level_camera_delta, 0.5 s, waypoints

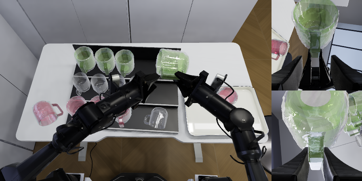R 130 529 323, -67 10 73, -15 95 -26, 18. L 42 504 293, 73 28 62, 15 -96 25, 38. Camera 881, -2 89 46, 100 2 0

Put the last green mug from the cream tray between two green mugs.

R500500500500500500482 L539515532500500500501
